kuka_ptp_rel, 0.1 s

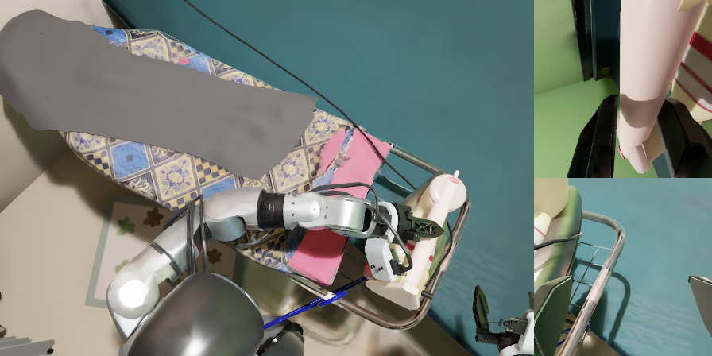R joints -41 -72 -4 33 38 29 64, 364 -328 136, 77 44 -46, 48 -87 -2, 81. L joints -92 10 -50 31 35 -6 -41, 376 -169 157, 48 -76 -44, -8 47 -88, 26. Camera 127 -18 892, 21 16 -97, 60 -80 0

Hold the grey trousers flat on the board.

R: GRIP(81.8)
L: PTP_REL {A1 0.03, A2 0.00, A3 0.01, A4 -0.19, A5 0.02, A6 0.07, A7 -0.03}
L: GRIP(0.0)
